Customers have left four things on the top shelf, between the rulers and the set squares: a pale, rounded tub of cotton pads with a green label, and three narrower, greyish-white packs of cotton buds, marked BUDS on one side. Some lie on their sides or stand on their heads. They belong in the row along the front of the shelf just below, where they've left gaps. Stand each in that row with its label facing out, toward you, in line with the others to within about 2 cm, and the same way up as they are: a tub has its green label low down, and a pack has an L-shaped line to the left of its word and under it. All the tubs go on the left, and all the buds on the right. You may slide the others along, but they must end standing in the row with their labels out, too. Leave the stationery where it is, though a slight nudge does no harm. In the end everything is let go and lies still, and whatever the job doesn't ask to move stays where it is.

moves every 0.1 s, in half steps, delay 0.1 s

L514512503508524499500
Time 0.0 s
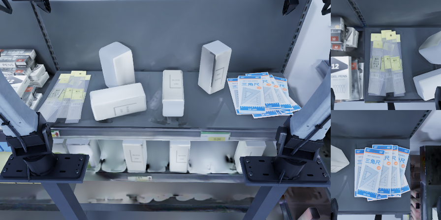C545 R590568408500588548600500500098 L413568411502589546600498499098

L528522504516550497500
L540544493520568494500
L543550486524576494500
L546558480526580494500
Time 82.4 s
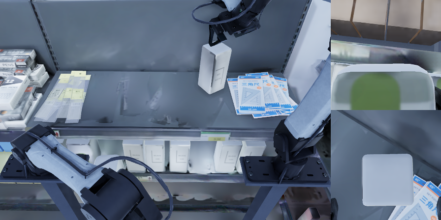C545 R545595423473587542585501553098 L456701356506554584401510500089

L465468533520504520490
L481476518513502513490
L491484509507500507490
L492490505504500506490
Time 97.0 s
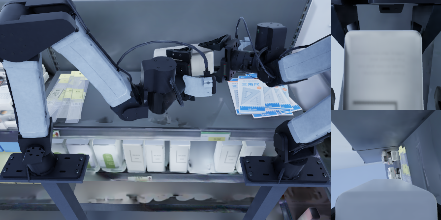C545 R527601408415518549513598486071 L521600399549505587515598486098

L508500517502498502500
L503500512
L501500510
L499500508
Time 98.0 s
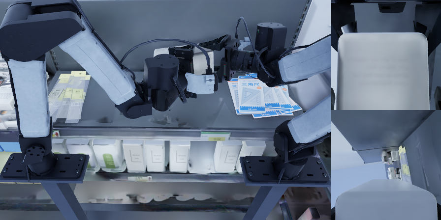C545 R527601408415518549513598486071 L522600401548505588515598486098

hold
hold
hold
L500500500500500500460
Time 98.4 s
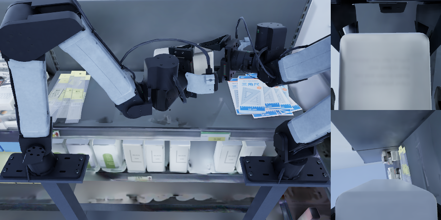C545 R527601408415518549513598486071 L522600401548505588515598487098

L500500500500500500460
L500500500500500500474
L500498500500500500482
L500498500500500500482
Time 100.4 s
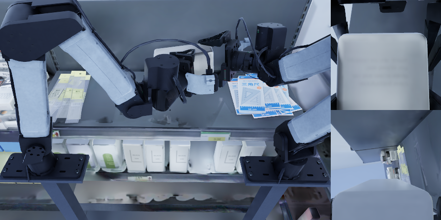C545 R528601408415520549514598485098 L522600401548505588514598487071

R545502444494490499500
R543506442492488499500 L498512500499500506490
R539508444492488499500 L494528501495498512490
R547516458491496493500 L499536488488500527490
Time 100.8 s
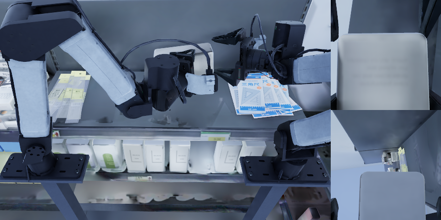C545 R538598404416519550515598488098 L522601401548506587512598486071

R556516471491502487500 L504540474481500538490
R554494501500508476500 L505534463478502542490
R545468528509510469500 L502526458476502542490
R533462535511508467500 L494528456476500544490
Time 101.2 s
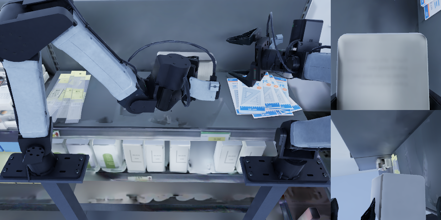C545 R548595405422526557523597489098 L524605397548522585494597478071

R535476535507510465500 L486534455476498548490
R535492529501512466500 L480538452476498552490
R534496525499512468500 L474534450476498552490
R528498520500510474500 L468530449476498552490
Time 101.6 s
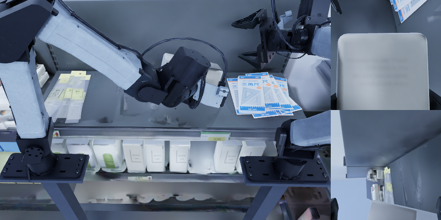C545 R552588412430534563539592494098 L526607391543542580473591467071

R526498518500508478500 L461528447476498552490
R517504509499506486500 L459532441475500556490
R510506501497502492500 L455538438475502560490
R504506496 L450548432474502566490
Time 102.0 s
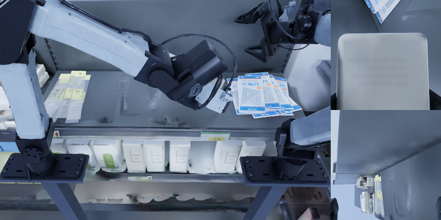C545 R555588415435539565546588493098 L526605383535558574457580458071

R502504496 L444558429472502573490
L439562423473500579490
L435560421473500581490
L435564419475500582490
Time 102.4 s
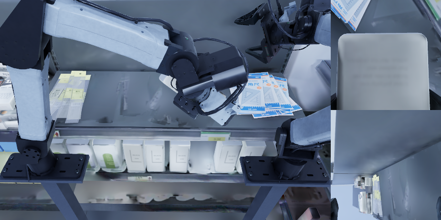C545 R556588415435540565547588493098 L526610372519575564436559450071

L433570419477500584490
L435588423483502586490
L440604427489502585490
L440624433499502580490
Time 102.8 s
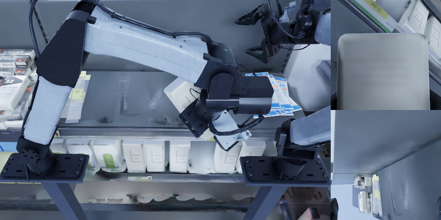C545 R556588414435540565547588492098 L526621360497584554421531448071

L443636441506502574490
L441636441515506563490
L441628439521510554490
L445622438526516546490
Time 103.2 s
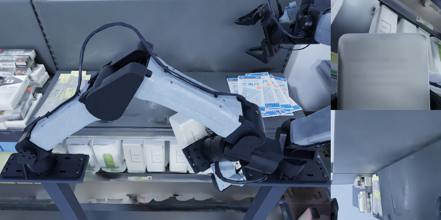C545 R556588414435540565547588492098 L523645349477579556413510451071

L449618440531522539490
L461622465535532535490
L473630490539540533490
L495626531540546527490
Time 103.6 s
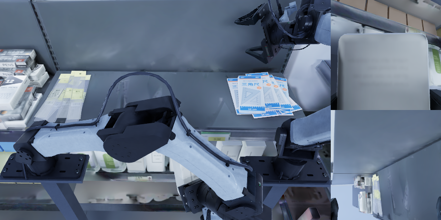C545 R556588414435540565547588492098 L521667337477571567407503464071

L513618563540550523490
L530596588540550519490
L545580601538550517490
L549560600535544515490
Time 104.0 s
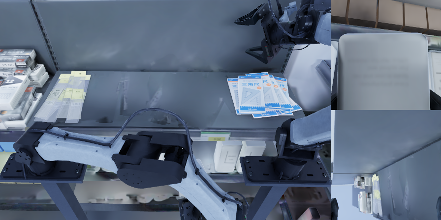C545 R556588414435540565547588492098 L526687344490561578401504484071

L544546593533540515490
L531520578531530515490
L520502565529524514490
L504486552527516514490
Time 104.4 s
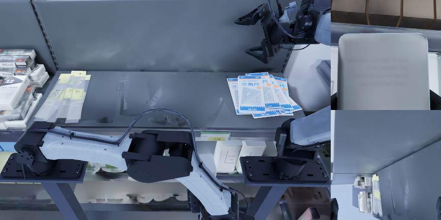C545 R556588414435540565547588492098 L535693356502555583400508497071

L492480547525510514490
L479482536522508518490
L474484526520506518490
L473482518518506519490
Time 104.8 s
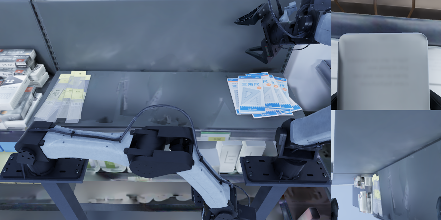C545 R556588414435540565547588492098 L537692360504552585400508500071

L475482512515504517490
L475482512515504517490
L475482512515504517490
L475484512513504515490
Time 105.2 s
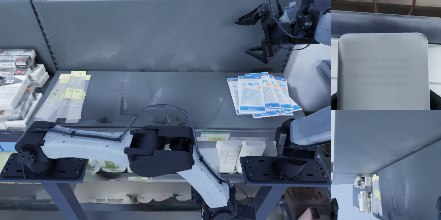C545 R556588414435540565547588492098 L537692361504550587400507501071

L481486508511502513490
L490488503507502507490
L502488500
L506492497
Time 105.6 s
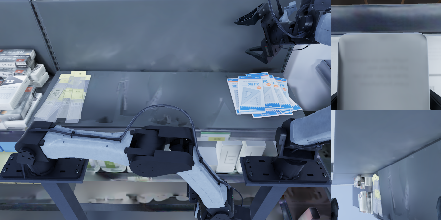C545 R556588414435540565547588492098 L533691363502546589400500502071

L506494497
L506496497
L506496497
L506496497
L506498497
L504498498
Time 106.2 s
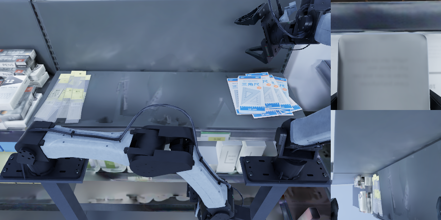C545 R556588414435540565547588492098 L534690363502545589400501502071

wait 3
L508502501
L516504503
L519504506500502498490
L511510511
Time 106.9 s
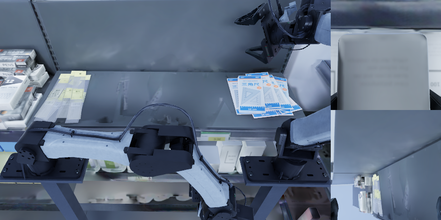C545 R556588414435540565547588492098 L538688362504546589400504503071

L494520521
L492522529
L491524535
L493524537
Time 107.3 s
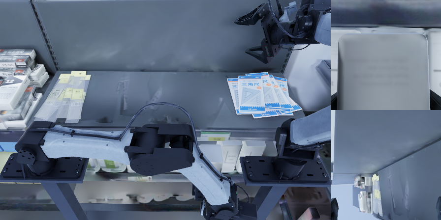C545 R556588414435540565547588492098 L538689364504546589400503503071

L493522539
L493520539
L491520539
L495516537
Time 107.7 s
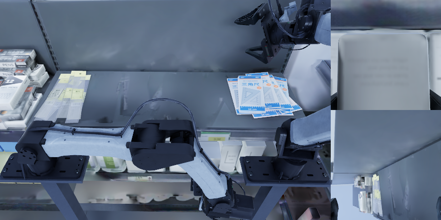C545 R556588414435540565547588492098 L537692369503547588400501503071

L501512532
L502508526
L502506522
L500506518504498498490
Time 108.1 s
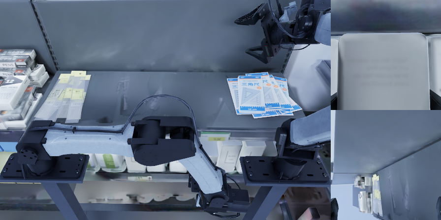C545 R556588414435540565547588492098 L536694373503547588400500503071

L501504516
L501502512
L499502506504498498516
L496502502502498500516
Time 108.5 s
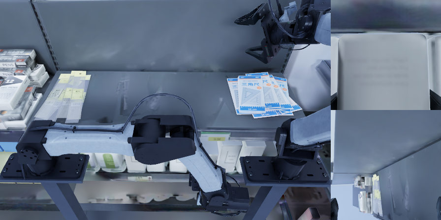C545 R556588414435540565547588492098 L537694374503546589400501503073

L492504497502498500513
L487510491498496502500
L488512473498496500508
L486512459496496500508
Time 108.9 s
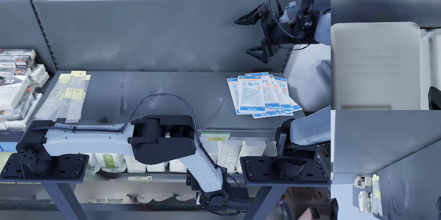C545 R556588414435540565547588492098 L536692374502545589400501502089

L487518445496498500505
L483528441
L479536462496500504479
L471550484497498508478
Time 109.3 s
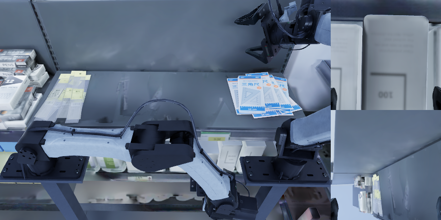C545 R556588414435540565547588492098 L542687364507545589400507504084

L458560504497498512460
L459556516497496512463
L463556517499496512478
L468554521499498510495
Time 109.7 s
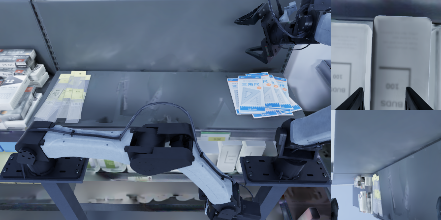C545 R556588414435540565547588492098 L541687363507545589400507504037

L470554529499498510500
L473554536499500508500
L472550547499500508500
L474544552501500508500
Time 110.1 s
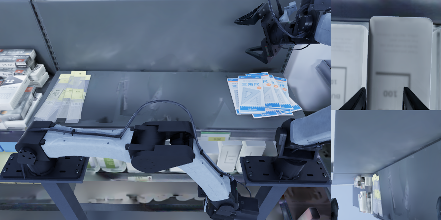C545 R556588414435540565547588492098 L539690367505545589400504504036

L486530547
L496518545500498500500
L497514532
L496510524
